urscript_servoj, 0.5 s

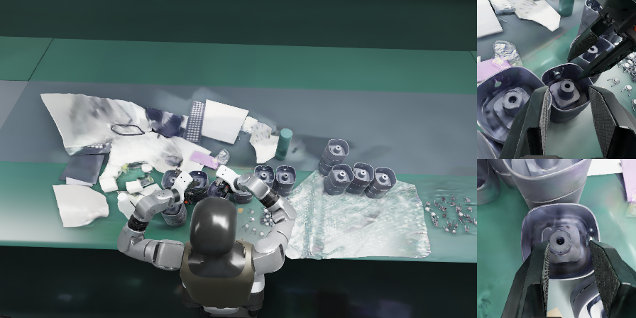R joints -64 -31 31 -10 41 78 25, 311 17 124, 27 61 -75, 91 -41 -1, 30. L joints -27 57 13 -38 -78 72 -8, 278 90 186, 57 -67 -48, -73 -68 7, 30. Camera -197 -50 1141, 53 0 -85, 3 -100 2
servoj([-1.1135, -0.5402, 0.5390, -0.1698, 0.7152, 1.3621, 0.4359]) # right
rq_move(161) # right
servoj([-0.4674, 1.0029, 0.2223, -0.6578, -1.3577, 1.2483, -0.1361]) # left
rq_move(163) # left

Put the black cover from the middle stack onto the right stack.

servoj([-1.1452, -0.4941, 0.5534, -0.1338, 0.7169, 1.4129, 0.4120]) # right
servoj([-0.3436, 1.0768, 0.3682, -0.6334, -1.1741, 1.0740, -0.5121]) # left
rq_move(164) # left
